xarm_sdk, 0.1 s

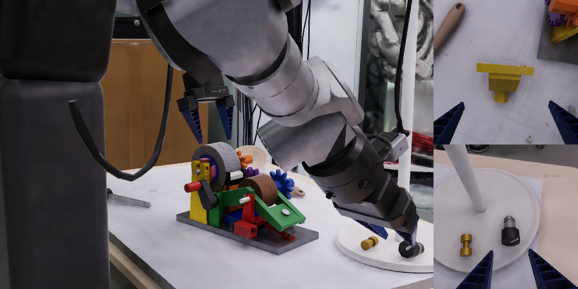R 403 -252 55, 74 18 -64, 24 -97 1, 45. L 359 242 125, 9 -37 -93, -89 -44 9, 102. Camera -261 -909 385, 47 86 -21, 88 -48 0
right.set_servo_cartesian([403.5, -251.9, 54.5, 178.7, -49.9, 15.1])
right.set_gripper_position(368)
left.set_servo_cartesian([359.2, 241.7, 124.7, 174.6, -21.5, -61.7])
left.set_gripper_position(839)

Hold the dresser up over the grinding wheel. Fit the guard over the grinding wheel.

right.set_servo_cartesian([403.4, -252.0, 54.5, 178.8, -49.8, 15.1])
right.set_gripper_position(361)
left.set_servo_cartesian([357.8, 244.6, 116.8, 176.9, -21.1, -64.9])
left.set_gripper_position(850)
